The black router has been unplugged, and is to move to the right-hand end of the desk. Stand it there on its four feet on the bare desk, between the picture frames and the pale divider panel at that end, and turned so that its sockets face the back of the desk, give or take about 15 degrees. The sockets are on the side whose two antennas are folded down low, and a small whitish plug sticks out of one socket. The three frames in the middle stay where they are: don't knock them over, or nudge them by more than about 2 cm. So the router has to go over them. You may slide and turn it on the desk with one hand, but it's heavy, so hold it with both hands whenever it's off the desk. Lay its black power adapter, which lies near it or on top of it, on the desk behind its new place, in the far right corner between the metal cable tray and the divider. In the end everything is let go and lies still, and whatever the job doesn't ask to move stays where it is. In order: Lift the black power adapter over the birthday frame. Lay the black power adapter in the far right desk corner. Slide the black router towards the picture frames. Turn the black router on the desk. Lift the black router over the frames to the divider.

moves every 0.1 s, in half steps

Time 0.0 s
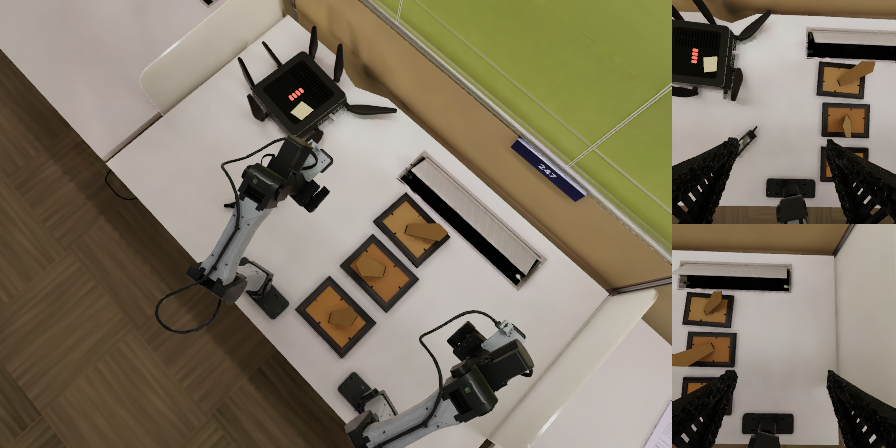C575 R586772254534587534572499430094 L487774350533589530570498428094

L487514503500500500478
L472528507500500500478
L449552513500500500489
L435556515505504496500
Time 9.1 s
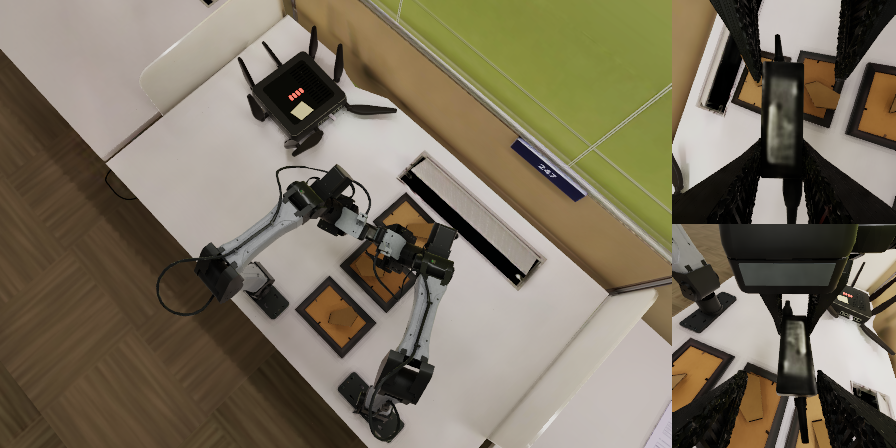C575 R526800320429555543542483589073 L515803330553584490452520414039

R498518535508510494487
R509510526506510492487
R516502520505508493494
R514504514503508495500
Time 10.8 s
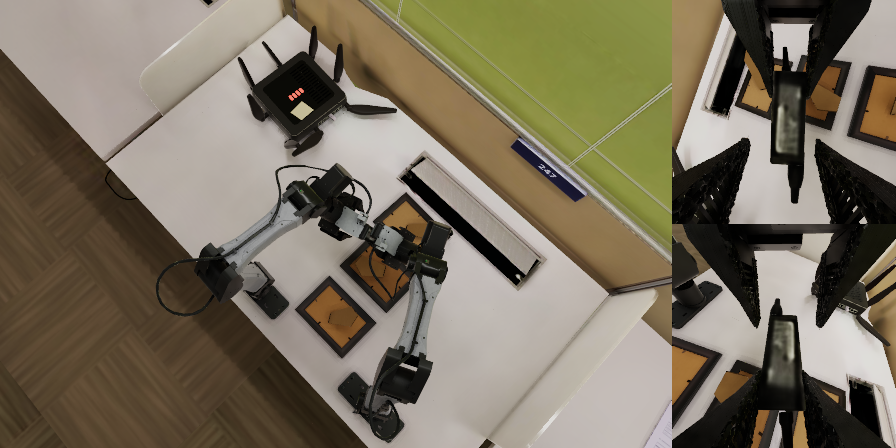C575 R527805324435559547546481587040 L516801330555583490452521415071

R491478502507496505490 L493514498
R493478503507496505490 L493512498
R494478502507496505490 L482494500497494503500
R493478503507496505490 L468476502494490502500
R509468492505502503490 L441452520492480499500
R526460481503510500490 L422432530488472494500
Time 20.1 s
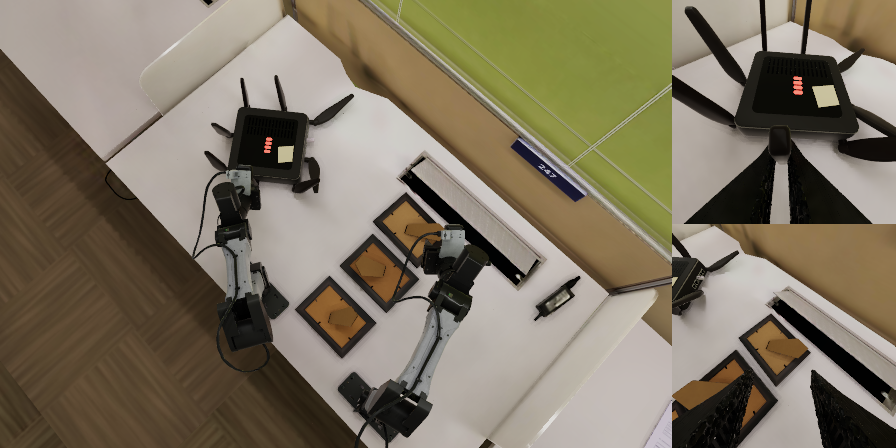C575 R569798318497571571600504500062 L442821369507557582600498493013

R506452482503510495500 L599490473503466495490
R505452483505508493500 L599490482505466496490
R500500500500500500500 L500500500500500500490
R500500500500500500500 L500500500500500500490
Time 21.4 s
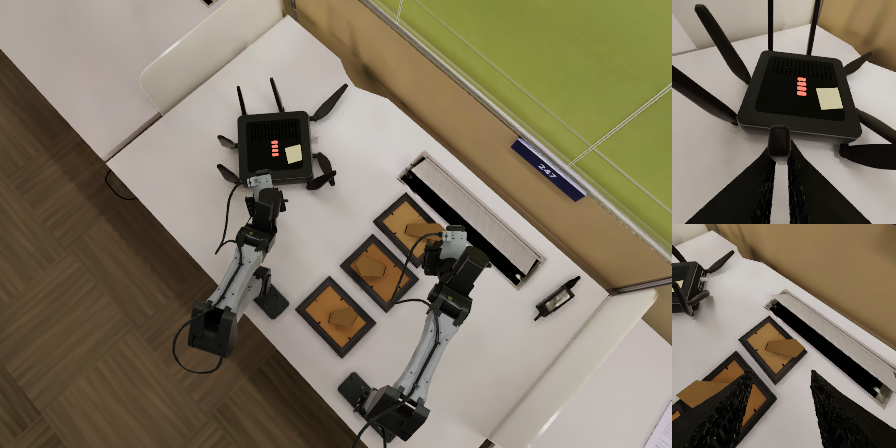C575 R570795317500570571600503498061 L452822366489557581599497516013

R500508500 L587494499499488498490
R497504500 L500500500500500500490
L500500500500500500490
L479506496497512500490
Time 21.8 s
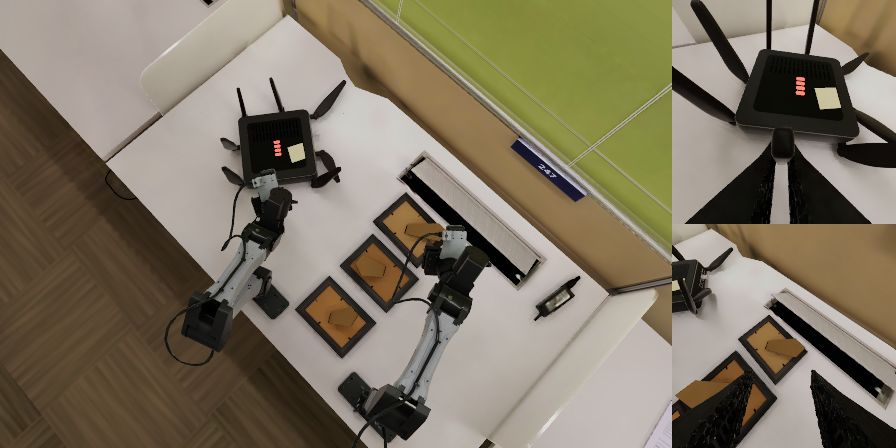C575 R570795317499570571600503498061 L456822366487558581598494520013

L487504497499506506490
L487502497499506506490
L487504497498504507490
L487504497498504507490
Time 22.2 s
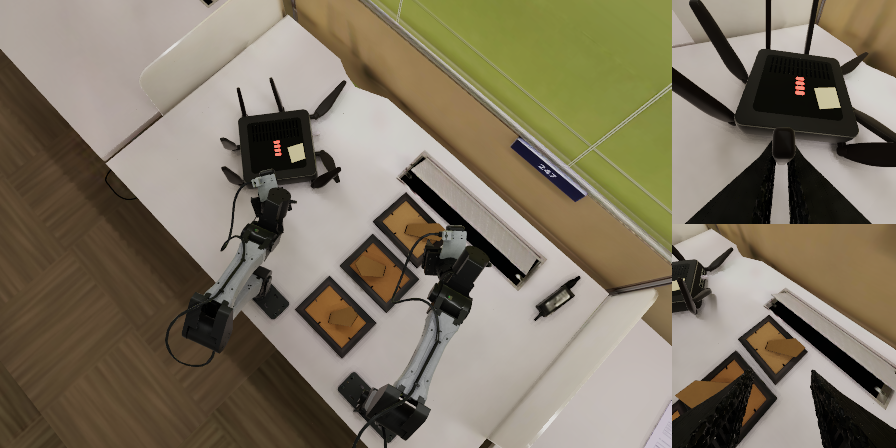C575 R570795317499570571600503498061 L456822366488558581598494519013

L487504497499504508490
L487502497499504508490
L487502497499504508540
L487502497499504508540
L487500497499504506536
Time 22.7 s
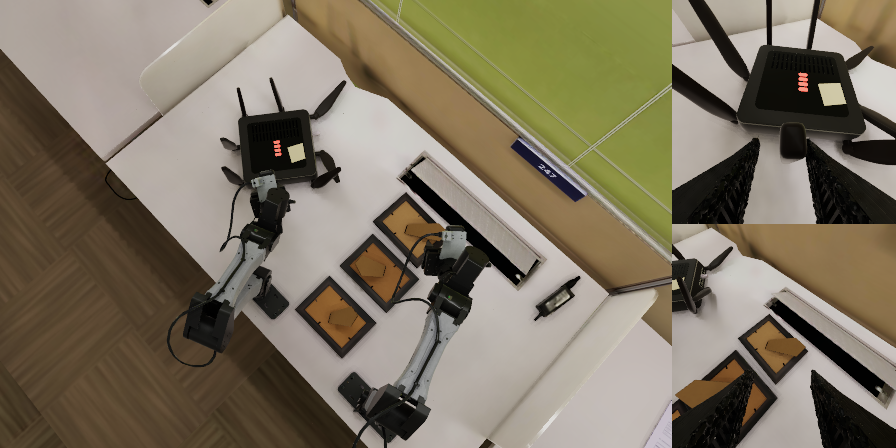C575 R570796317499571571600503498061 L454824365487560579598497518053

L496492501503504503509
L500490503
L501488502
L501490502
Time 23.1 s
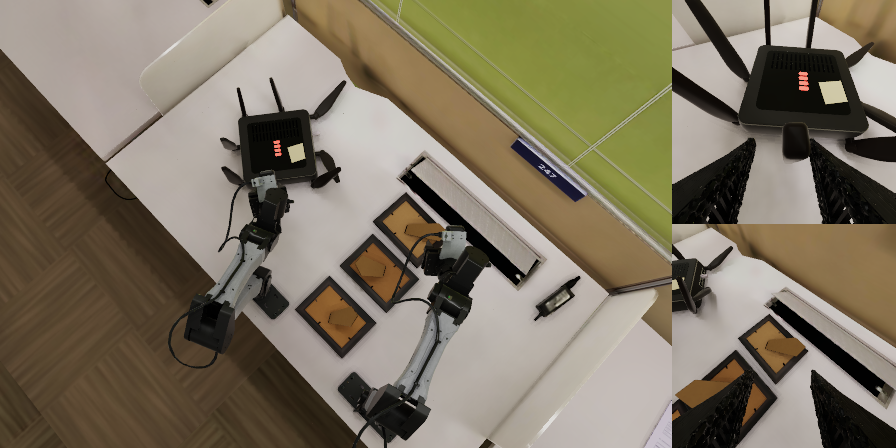C575 R570796317499571571600503498061 L454823365488559580599498516059

L501492502
L500480497497504505500
L499464493490510516500
L501436486481520531500
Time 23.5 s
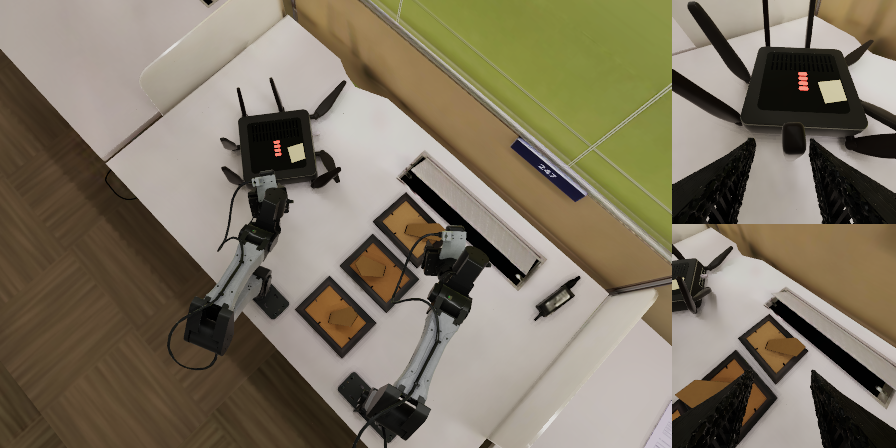C575 R570796317499571571600503498061 L454821365488560579599502514059

L502412483474530541500
L500408472465542552500
L497420458455552562500
L497438446447560564500
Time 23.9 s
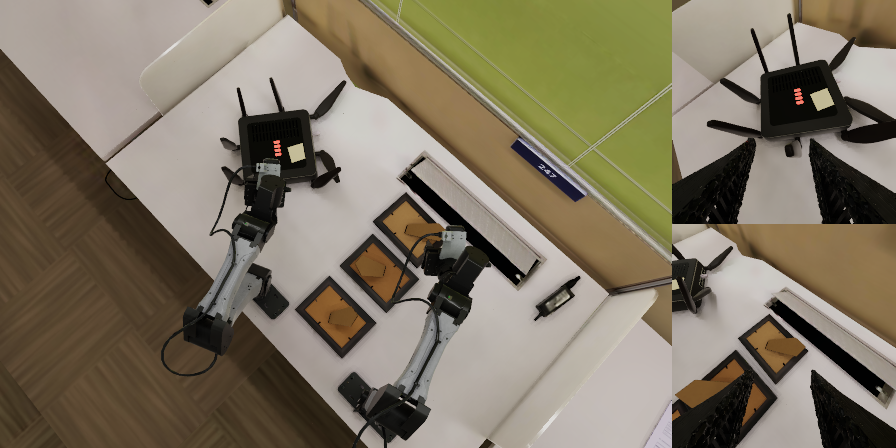C575 R570796317499571571600503498061 L454801364488563576597524495059

L496448438439566565500
L478476451440568559500
L458496464442566552500
L442520483443566544500
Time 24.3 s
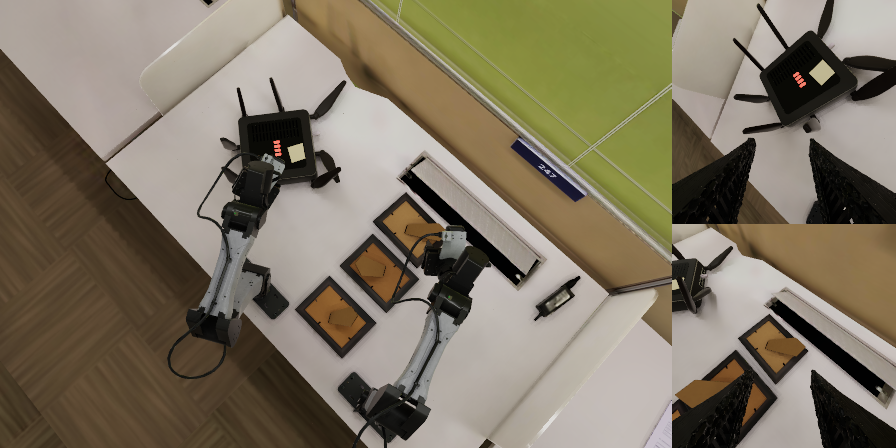C575 R570796317499571571600503498061 L448794361488577563581544462059

L449522498444572535500
L458518511451580525500
L463518517453584518500
L459518523456588510500
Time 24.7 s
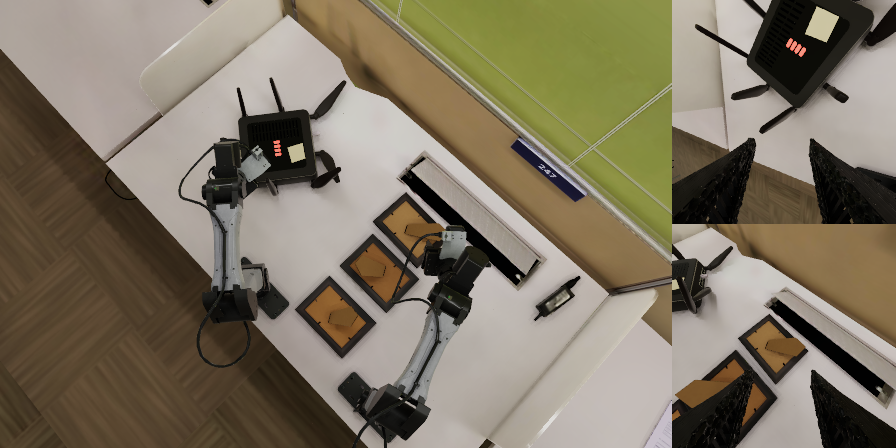C575 R570796317499571571600503498061 L436796364492589545559541430059

L459520526457590501500
L456524528462588495500
L457528527467586488500
L473538514475574485500
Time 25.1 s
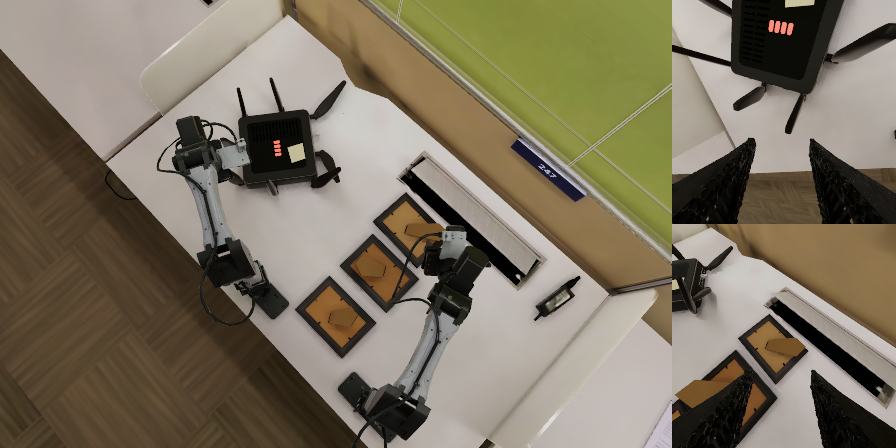C575 R570796317499571571600503498061 L423800373504595531529529409059

L488546504482562484500
L510534490485542484500
L518518488489526486500
L521508488490516488500
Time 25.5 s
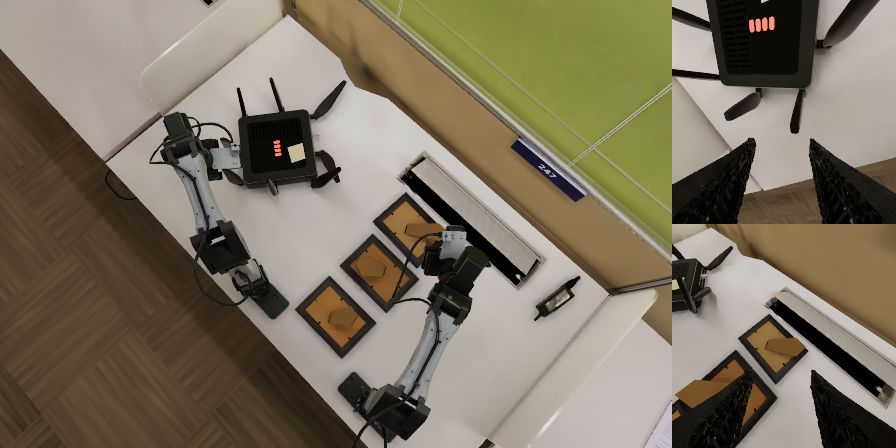C575 R570796317499571571600503498061 L421804374511596527511525404059

L520504486490508488500
L517504486490504488500
L517504486490502488500
L514506486490500490500
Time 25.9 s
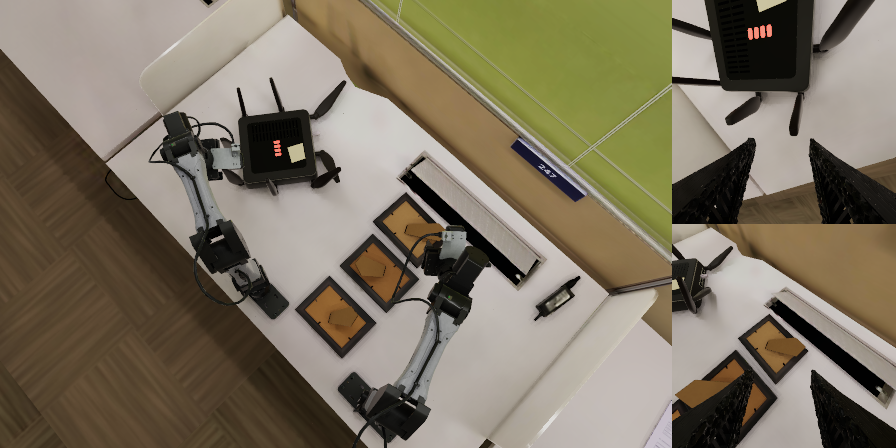C575 R570796317499571571600503498061 L422804374514596525508524403059

L511508488491500492500
L505504491493500495500
L503502495
hold
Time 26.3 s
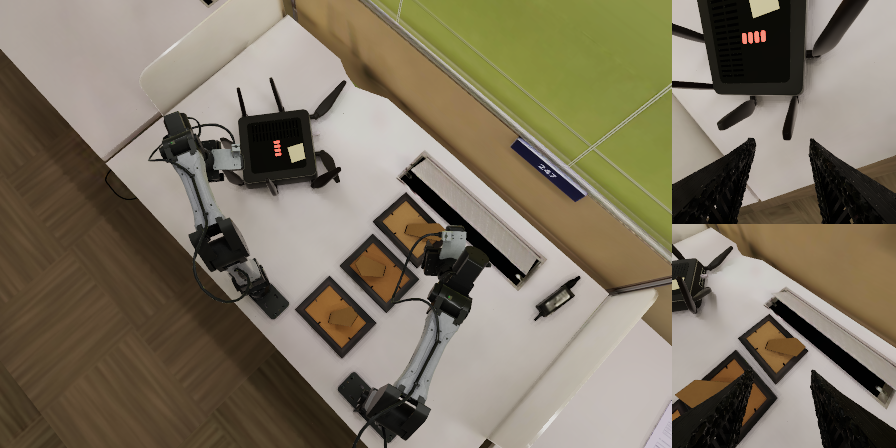C575 R570796317499571571600503498061 L423805372517596522509521403059

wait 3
L501516502493498498500
L504532502486496496500
L507550502475494492500
L511558501468494490500
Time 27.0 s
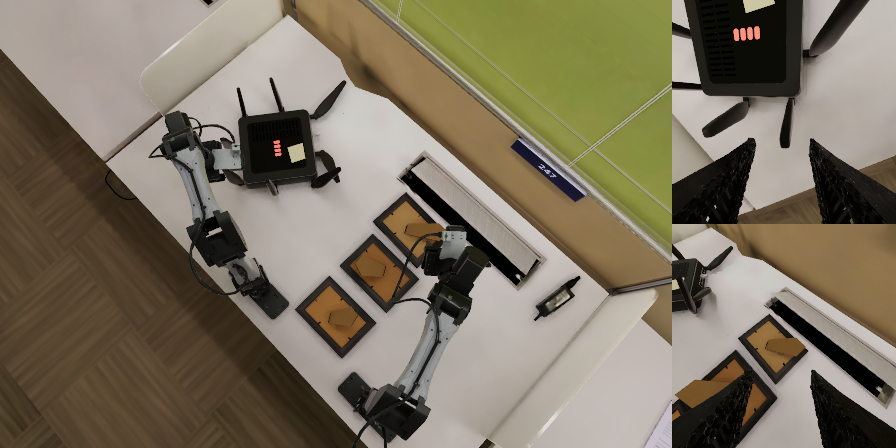C575 R570796317499571571600503498061 L423810373520597515510513401059

L511564501474492493500
L513566500479494496500
L513560497487496500500
L510560500491496502500
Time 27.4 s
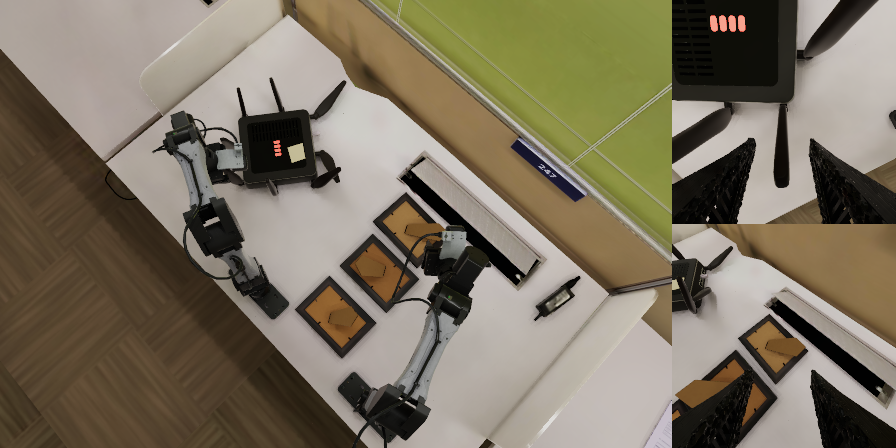C575 R570796317499571571600503498061 L425818372524597506512503401059

L505546503495496504471
L501530507498496504471
L501518507499498506485
L501518504
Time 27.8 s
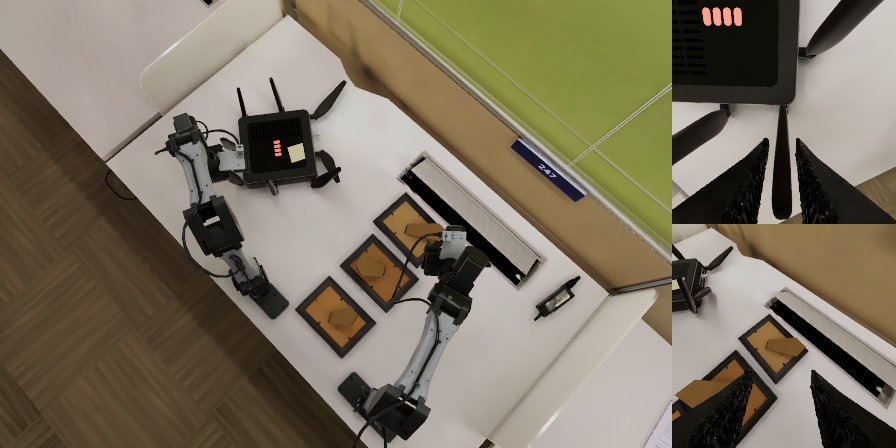C575 R570796317499571571600503498061 L425820373524597506512504401031

L503518500
L503518500495498504500
L502514499495498504469
L497508500498498504469
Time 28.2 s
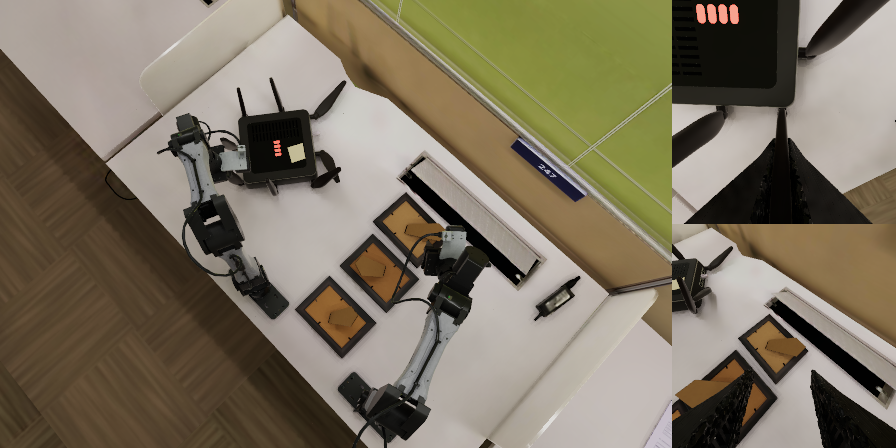C575 R570796317499571571600503498061 L425822372524597505513502401013

L497506500500498503487
L496506501500500503487
L496506501500502503487
L506506492500496503490
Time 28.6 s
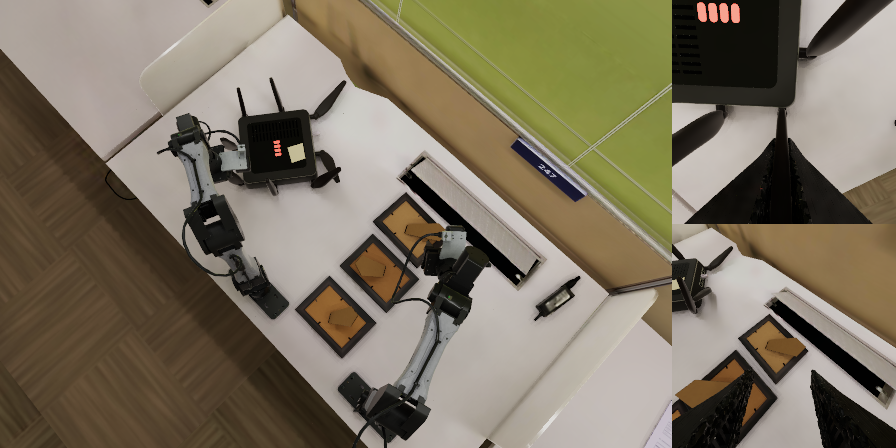C575 R570796317499571571600503498061 L425822372524597505514502401013

L517506483500490503490
L534506472500482503490
L550506460497476500490
L569506449495474497490
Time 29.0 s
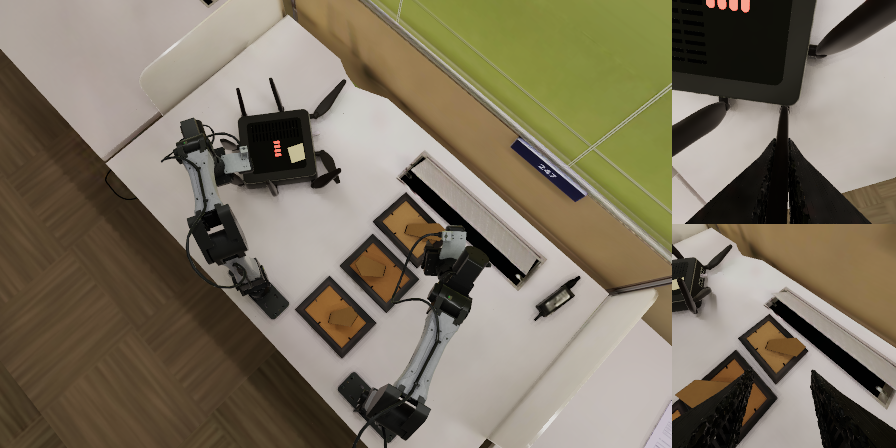C575 R570796317499571571600503498061 L426822371516598512525508403013

L589504438491472489490
L603504439490472485490
L617504444492472478490
L627504453495476475490
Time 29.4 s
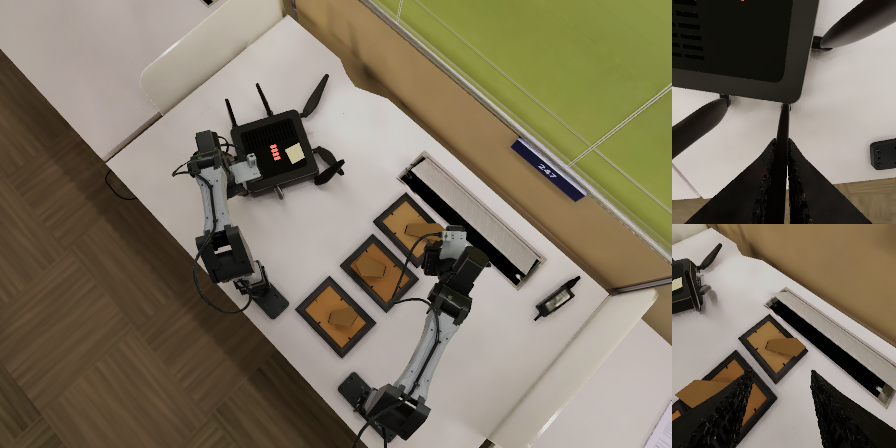C575 R570796317499571571600503498061 L430822363506599512542508410013

L500500500500500500490
L500500500500500500490
L497498515501508494490
L503498513505510496490
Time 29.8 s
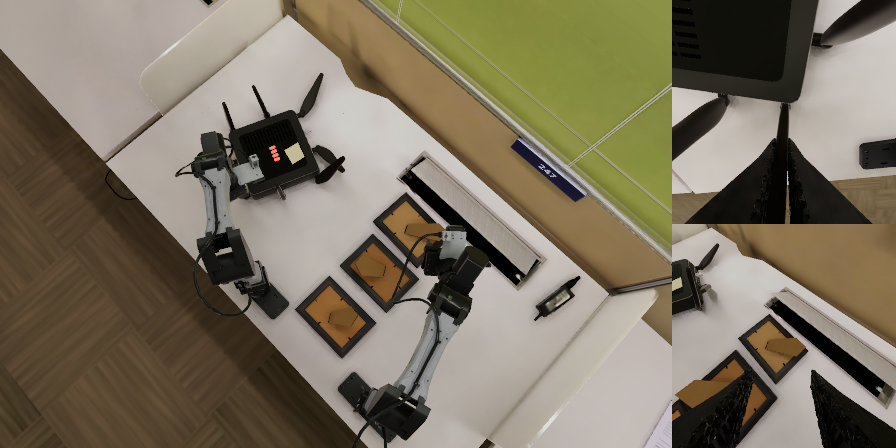C575 R570796317499571571600503498061 L431822361504599510546507411013

L503498513505510496490
L508500506505506496490
L516498500505500496490
L525500490505494496490
L536500478505488496490
L550500467503480495490
L564498461502474493490
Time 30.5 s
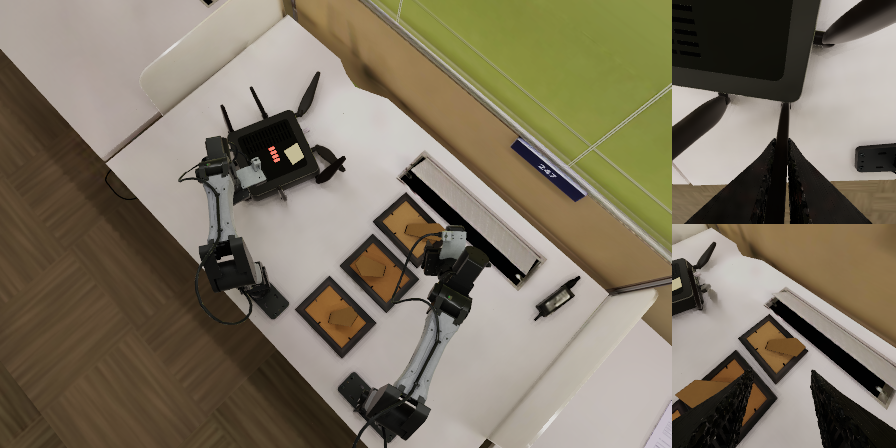C575 R570796317499571571600503498061 L433822358500599512551510415013

L571498460502474490490
L579498464503476487490
L579498474504480486490
L581498483506482485490
